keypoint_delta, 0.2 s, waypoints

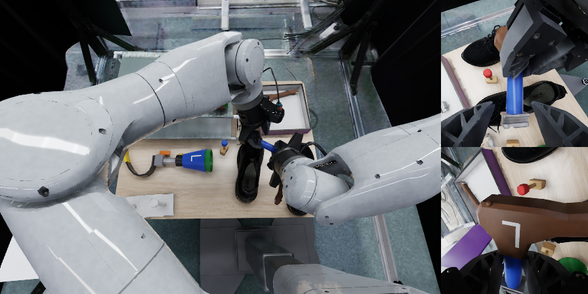R 153 558 182, -4 82 57, -40 51 -76, 21. L 119 541 209, 38 89 -27, -48 -7 -88, 42. Camera 792, 0 95 32, 100 0 0

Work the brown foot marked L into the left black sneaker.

R499499500492511485509489517 L505514494497499496502501504
